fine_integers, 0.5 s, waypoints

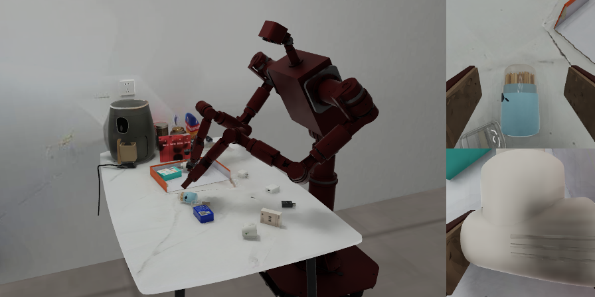R 466 -226 30, 32 -10 -94, -30 -96 0, 56. L 563 77 91, 53 -36 -77, -56 -83 0, 58. Camera 986 1678 841, -32 -88 -34, -94 34 0
46611,-22572,2974,30080,-4551,5275,5592,56336,7722,9082,26549,-8167,9622,5831

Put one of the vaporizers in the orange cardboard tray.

46598,-22538,2551,30080,-4535,5274,7091,56337,7725,9092,26541,-8168,9612,5806
